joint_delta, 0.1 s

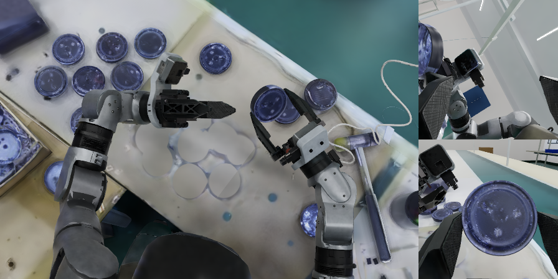R joints -22 -19 7 -3 23 9 38, 340 -27 162, 60 80 4, 80 -60 2, 65. L joints -43 31 -3 33 -69 71 -76, 298 54 214, 13 -88 46, -36 39 85, 77. Camera 91 1 973, 20 6 -98, 30 -95 0

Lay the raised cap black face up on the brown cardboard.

R413504552502460724385476 L497511495513510492477501
